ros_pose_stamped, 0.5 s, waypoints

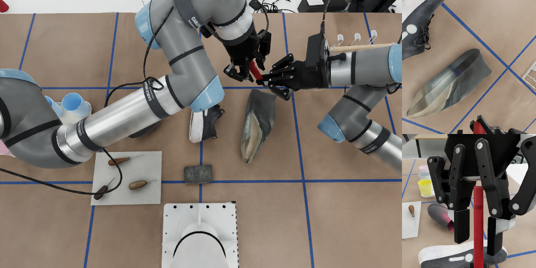R 469 -180 297, 21 80 -57, 97 -23 3, 10. L 473 -155 332, -8 -46 -88, 64 -71 31, 40. Camera 150 0 859, 27 -1 -96, -1 -100 1
right_pose: {position: {x: 0.4693, y: -0.1805, z: 0.2972}, orientation: {x: -0.691, y: -0.554, z: -0.373, w: 0.277}}
right_gripper: {position: 0.0104}
left_pose: {position: {x: 0.4725, y: -0.1551, z: 0.3324}, orientation: {x: 0.916, y: 0.321, z: -0.116, w: 0.211}}
left_gripper: {position: 0.0399}

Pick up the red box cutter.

right_pose: {position: {x: 0.4694, y: -0.1800, z: 0.2978}, orientation: {x: -0.690, y: -0.554, z: -0.374, w: 0.277}}
right_gripper: {position: 0.0001}
left_pose: {position: {x: 0.4728, y: -0.1567, z: 0.3339}, orientation: {x: 0.762, y: 0.601, z: -0.180, w: 0.163}}
left_gripper: {position: 0.0000}
